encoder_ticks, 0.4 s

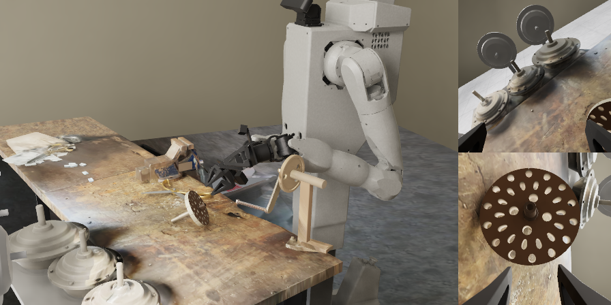R joints 0 -9 44 113 89 -38 49, 488 76 108, 83 17 -54, 55 -1 84, 41. L joints -21 4 2 -136 -29 30 21, 490 219 253, 98 -8 -18, -16 -87 -47, 89. Camera 1035 1682 861, -34 -88 -34, -93 36 0
2052,1942,2550,3337,3066,1616,2603,41,1810,2096,2075,500,1715,2386,2285,89

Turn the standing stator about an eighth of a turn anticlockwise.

2037,1953,2565,3318,3060,1607,2603,42,1809,2101,2074,500,1719,2388,2281,89
